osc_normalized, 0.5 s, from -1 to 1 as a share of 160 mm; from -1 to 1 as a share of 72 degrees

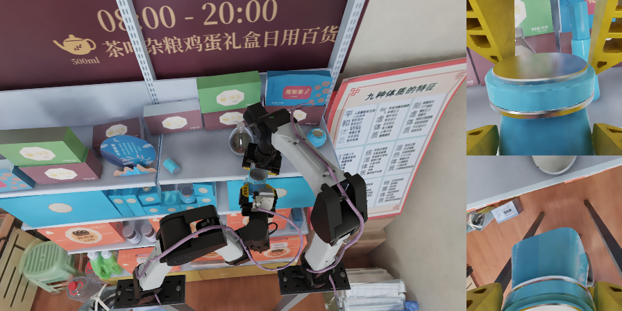R 296 -112 135, 10 11 -99, -27 -96 -13, 57. L 252 -102 96, 100 -8 5, -7 -99 -11, 58. Camera -153 -19 867, 57 -2 -82, -7 -100 -3

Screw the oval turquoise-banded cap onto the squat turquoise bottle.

[-0.008, 0.002, -0.002, 0.016, 0.077, -0.615, 0.00, 0.005, 0.008, 0.003, 0.004, 0.003, 0.008, 0.64]
